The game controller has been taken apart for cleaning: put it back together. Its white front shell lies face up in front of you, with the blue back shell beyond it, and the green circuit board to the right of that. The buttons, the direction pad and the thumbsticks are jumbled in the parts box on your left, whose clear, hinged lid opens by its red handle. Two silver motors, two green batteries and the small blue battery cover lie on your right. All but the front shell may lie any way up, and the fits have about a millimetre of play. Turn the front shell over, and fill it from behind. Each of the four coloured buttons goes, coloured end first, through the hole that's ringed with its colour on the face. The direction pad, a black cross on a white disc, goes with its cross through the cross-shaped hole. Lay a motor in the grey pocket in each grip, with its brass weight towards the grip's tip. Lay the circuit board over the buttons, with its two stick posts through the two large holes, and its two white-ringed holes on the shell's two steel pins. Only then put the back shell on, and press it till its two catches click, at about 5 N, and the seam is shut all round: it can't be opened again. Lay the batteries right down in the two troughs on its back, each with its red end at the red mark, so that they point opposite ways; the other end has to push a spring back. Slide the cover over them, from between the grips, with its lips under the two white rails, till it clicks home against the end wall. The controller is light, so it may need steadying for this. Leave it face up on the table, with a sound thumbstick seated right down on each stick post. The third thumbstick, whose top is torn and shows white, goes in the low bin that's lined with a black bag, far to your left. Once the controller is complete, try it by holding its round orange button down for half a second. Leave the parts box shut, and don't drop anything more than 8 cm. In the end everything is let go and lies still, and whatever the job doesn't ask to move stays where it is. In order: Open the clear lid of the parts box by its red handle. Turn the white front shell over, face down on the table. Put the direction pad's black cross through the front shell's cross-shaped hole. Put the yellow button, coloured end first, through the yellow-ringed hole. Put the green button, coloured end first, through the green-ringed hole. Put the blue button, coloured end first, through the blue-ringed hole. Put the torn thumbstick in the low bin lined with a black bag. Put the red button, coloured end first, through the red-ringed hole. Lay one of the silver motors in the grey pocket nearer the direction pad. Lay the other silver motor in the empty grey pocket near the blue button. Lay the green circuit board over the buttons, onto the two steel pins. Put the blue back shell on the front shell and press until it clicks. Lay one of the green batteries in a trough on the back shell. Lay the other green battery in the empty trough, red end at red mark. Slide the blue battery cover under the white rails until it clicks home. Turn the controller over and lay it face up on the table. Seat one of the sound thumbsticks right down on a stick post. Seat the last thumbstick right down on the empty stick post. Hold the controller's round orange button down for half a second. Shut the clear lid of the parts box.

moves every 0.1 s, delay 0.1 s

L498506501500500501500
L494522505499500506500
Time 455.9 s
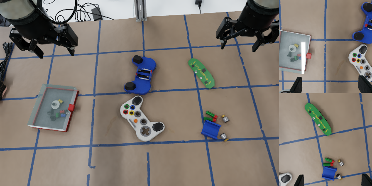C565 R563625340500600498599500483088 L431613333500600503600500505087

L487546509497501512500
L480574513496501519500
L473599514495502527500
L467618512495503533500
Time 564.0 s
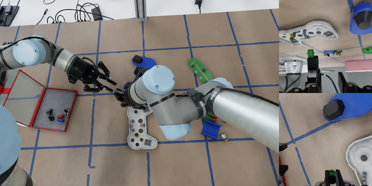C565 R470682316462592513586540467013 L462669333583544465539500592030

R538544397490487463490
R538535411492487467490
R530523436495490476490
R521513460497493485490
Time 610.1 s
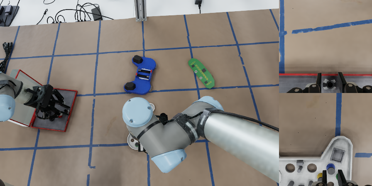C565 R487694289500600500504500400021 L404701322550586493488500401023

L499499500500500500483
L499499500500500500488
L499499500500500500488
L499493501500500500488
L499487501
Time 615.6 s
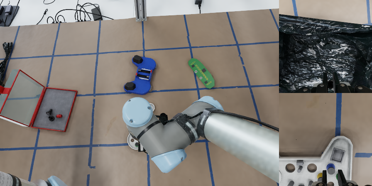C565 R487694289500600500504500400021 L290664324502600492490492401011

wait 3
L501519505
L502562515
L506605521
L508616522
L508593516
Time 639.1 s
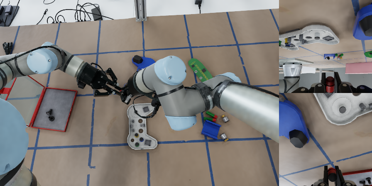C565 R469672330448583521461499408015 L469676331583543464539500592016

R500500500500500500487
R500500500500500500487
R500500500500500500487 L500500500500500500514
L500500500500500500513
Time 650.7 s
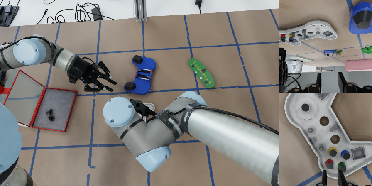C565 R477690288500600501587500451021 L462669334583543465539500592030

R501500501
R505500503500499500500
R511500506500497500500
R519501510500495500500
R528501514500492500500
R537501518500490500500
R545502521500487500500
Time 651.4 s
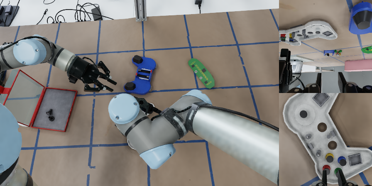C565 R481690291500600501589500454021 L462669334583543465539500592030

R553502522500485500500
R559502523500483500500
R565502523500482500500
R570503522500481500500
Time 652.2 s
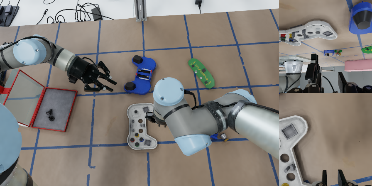C565 R510691302500600501598500482021 L462669334583543465539500592030

R581506505500476500500
R580506501500476500500
R577507496500476500500
R574507493500476500500
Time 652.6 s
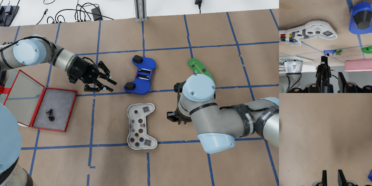C565 R530692304500600501600500501021 L462669334583543465539500592030

R571508489500477500500
R567508487500477500500
R562508484499478500500
R557508483499479500500
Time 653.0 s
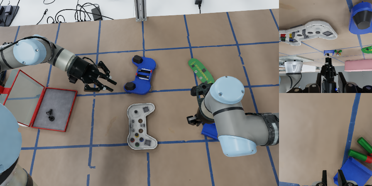C565 R547693302500600501598500521021 L462669334583543465539500592030

R551508482499481500500
R545508482500482500500
R539507482500484500500
R533507484500486500500
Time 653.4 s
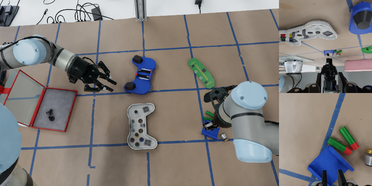C565 R560695298500600500593500536021 L462669334583543465539500592030

R527506486500488500500
R521505488500491500500
R515504491500493500500
R509503494500496500500
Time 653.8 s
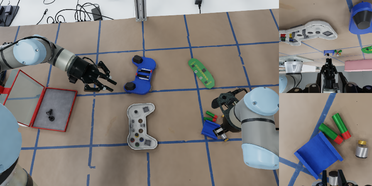C565 R567696295500600500589500546021 L462669334583543465539500592030

R505502496
R503501498
R501501498
hold
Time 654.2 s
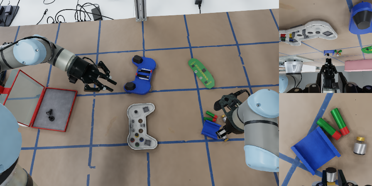C565 R569697294500600500588500548021 L462669334583543465539500592030

hold
hold
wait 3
R500503500500500500506
R501505499500501500506
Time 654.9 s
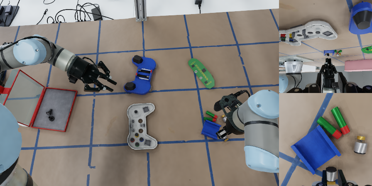C565 R569697294500600500588500548021 L462669334583543465539500592030

R501507498500501500506
R502507498500501500506
R501507498
R501507499
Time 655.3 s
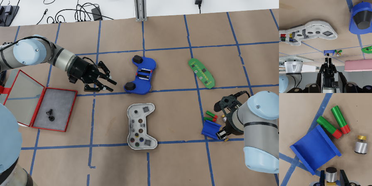C565 R570698293500600501588500548027 L462669334583543465539500592030

R500507499
R500507500
R500507500
R500507500
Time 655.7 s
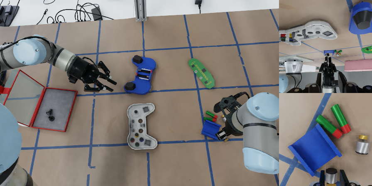C565 R570700293500600501588500547027 L462669334583543465539500592030

R500506500
R500505500
R500505500
R500505500
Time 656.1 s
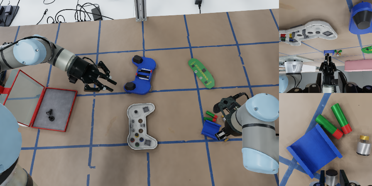C565 R570701293500600501588500547027 L462669334583543465539500592030

R500505500
R500505499
R500505499
R500505499
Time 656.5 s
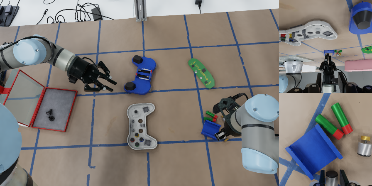C565 R570702293500600501588500547027 L462669334583543465539500592030

R500504500
R500504500
R500504500
R500503500
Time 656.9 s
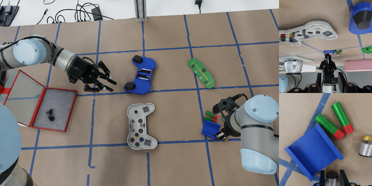C565 R570703293500600501588500547027 L462669334583543465539500592030

R500502500
hold
hold
hold
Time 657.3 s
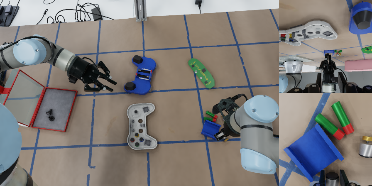C565 R570704293500600501588500547027 L462669334583543465539500592030

R500501500500500500474
R500500500500500500474
R500500500500500500474
hold
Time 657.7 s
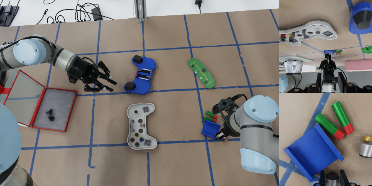C565 R570704293500600501588500547023 L462669334583543465539500592030

R500500500500500500481
R500500500500500500481
R500500500500500500481 L497500499502502501500
L489502494508505503500
L475505488517510505500
L459508482528517508500
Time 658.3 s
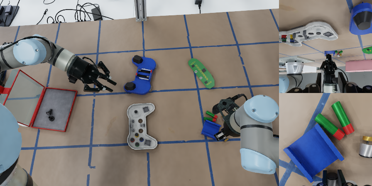C565 R570704293500600501588500547019 L461669333582545464541498591030

L441512476538523512500
L424515473545530517500
L408516473550535521500
L395515474551539526500
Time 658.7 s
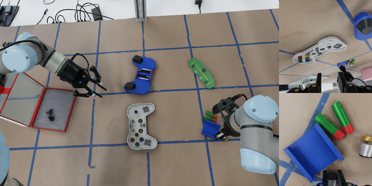C565 R570704293500600501588500547019 L449672328571562466557478579030

L386512476550542531500
L382506477546542534500
L382499479541541537500
L388492480534537537500
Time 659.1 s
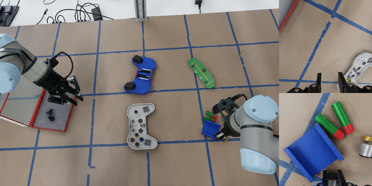C565 R570704293500600501588500547019 L423676321543588479585469543030

L399487481527532535500
L415485483520525530500
L437486486514518523500
L459490490508511516500
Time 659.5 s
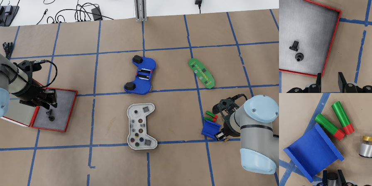C565 R570704293500600501588500547019 L398673317511599495599489511030

L477494494505506509500
L488497496502503505500
L494498498
L497499499
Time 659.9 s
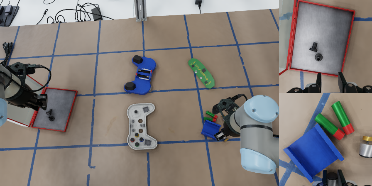C565 R570704293500600501588500547019 L391672315501600499600499504030

hold
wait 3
R500494500
R500488500
R500482500
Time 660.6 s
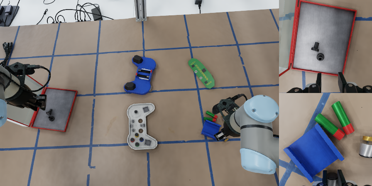C565 R570704293500600500588500547019 L390671315500600500600500503030

R501477501
R501478501
R501483501
R501488501
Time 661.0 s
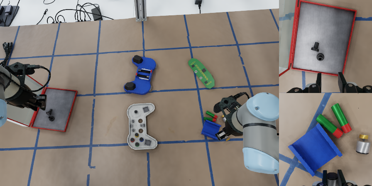C565 R570699293500600500588500547019 L390671315500600500600500503030

R500493501
R500496501
R500498501
hold
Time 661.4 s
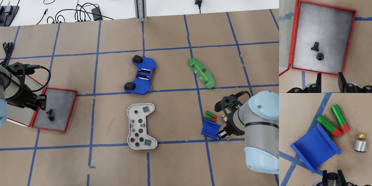C565 R570697293500600500588500547020 L390671315500600500600500503030

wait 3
R496499504500497500490
R486496516500488500490
R469493533500475500490
R446490551499460500490
R418489565499446500490
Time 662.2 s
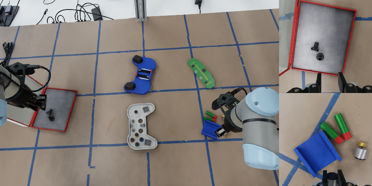C565 R567696297500600501583500555020 L390671315500600499600500503030

R390491572500435500490
R406495556500447500490
R386499552500442500490
R370504542500439499490
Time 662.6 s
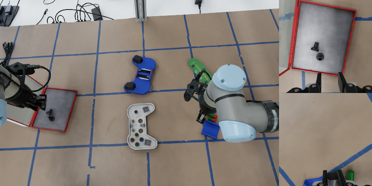C565 R545693313499600500550500587020 L390671315500600500600500503030

R394504530500452499490
R380508522500449499490
R378511512500450499490
R381513505500452500490
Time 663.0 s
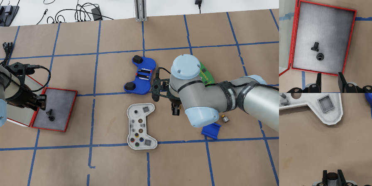C565 R518694321500600500507500600020 L390671315500600500600500503030

R400512500500461500490
R431510497500473500490
R459507497500484500490
R479505497500492500490
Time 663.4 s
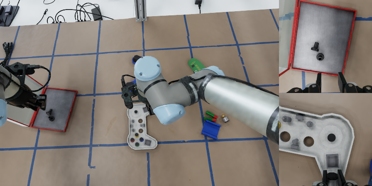C565 R493696322500600501474499596020 L390671315500600500600500503030

R490503498499496500490
R496502499
R498502499
hold
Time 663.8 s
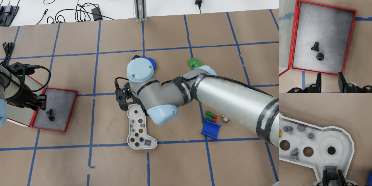C565 R489697321499600500468500595020 L390671315500600500600500503030

hold
hold
R502500501
R502499501
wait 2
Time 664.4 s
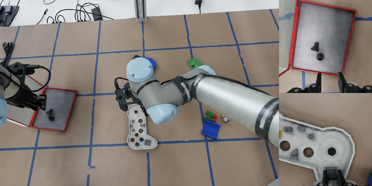C565 R489697321499600500468500595020 L390671315500600500600500503030

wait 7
R500502500
R499504500
R499505499
R499507499
R500507499
R500507500
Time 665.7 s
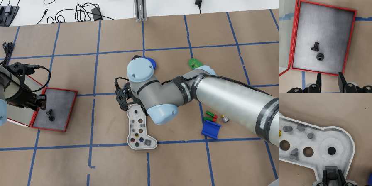C565 R489697321499600500468500595020 L390671315500600500600500503030

R500507500
R500506500
R500506500
R500506500
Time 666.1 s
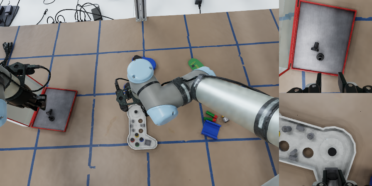C565 R489699321499600500468500595020 L390671315500600500600500503030

R500506500
R500506500
R500506500
R500506500
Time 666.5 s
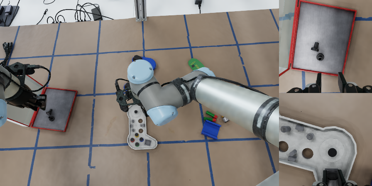C565 R489700321499600500468500595020 L390671315500600500600500503030

R500506500
R500506500
R500505500
R500504500
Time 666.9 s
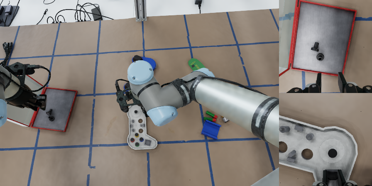C565 R489701321499600500468500595020 L390671315500600500600500503030

R500503500
hold
hold
hold
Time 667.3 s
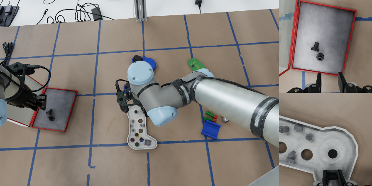C565 R489701321499600500468500595020 L390671315500600500600500503030

hold
hold
hold
R500500500500500499514
R500499500500500499508
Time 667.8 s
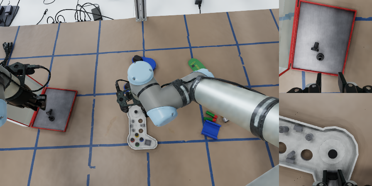C565 R489701321499600500468500595020 L390671315500600500600500503030

R500493500500500499508
R500488500500500500508
R500482500500500500507
R499476500
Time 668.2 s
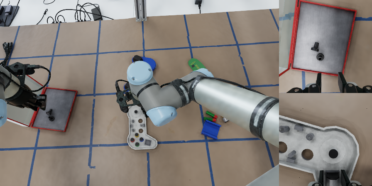C565 R489701321500600500468500595028 L390671315500600500600500503030

R499477501
R499482500
R499487501
R499491500
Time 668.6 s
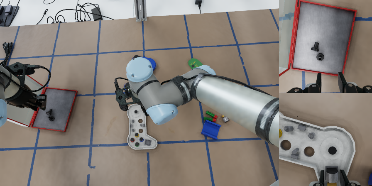C565 R489696321500600500468500595027 L390671315500600500600500503030

R499494501
R499495501
R499496501
R500497500
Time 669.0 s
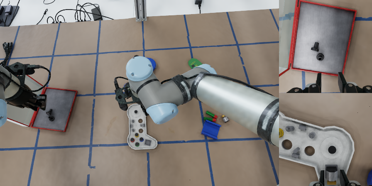C565 R489695321500600500468500595027 L390671315500600500600500503030

R500498500
hold
hold
hold
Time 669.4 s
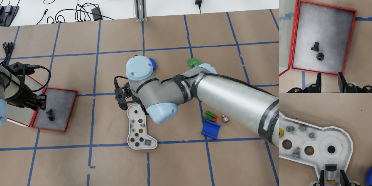C565 R489694321500600500468500595027 L390671315500600500600500503030

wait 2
R507501501500503500500
R526501505499511498500
R554501510498523497500
R587501513497537494500
R618502510496551492500
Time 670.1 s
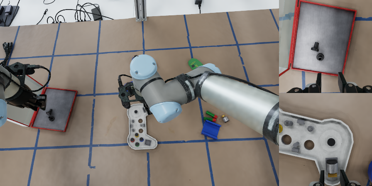C565 R495695322501600499477501597027 L390671315500600500600500503030

R642502503495563490500
R615502499496551492500
R623502489495556491500
R626503478495560490500
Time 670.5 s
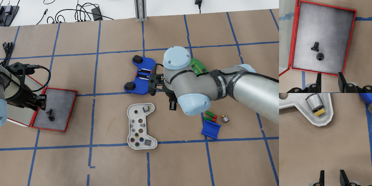C565 R524695325507600494521505598027 L390671315500600500600500503030

R600502480496548492500
R605502470495553491500
R601502463495553490500
R598503457495554490500
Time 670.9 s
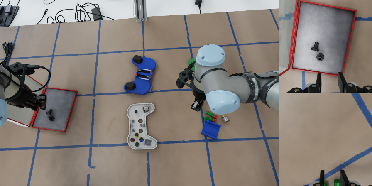C565 R551696320509599486561505579027 L390671315500600500600500503030

R587503456495549490500
R566502463496539492500
R543501474497526495500
R525501484498515497500
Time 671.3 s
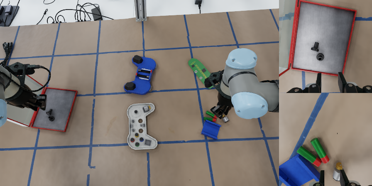C565 R572696310510597479588501548027 L390671315500600500600500503030

R513500492499508499500
R506500496499504499500
R503500498
hold
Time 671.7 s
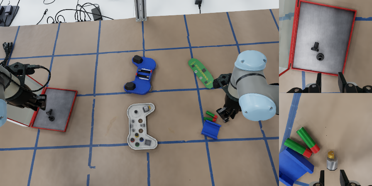C565 R576696308510597476592500539027 L390671315500600500600500503030

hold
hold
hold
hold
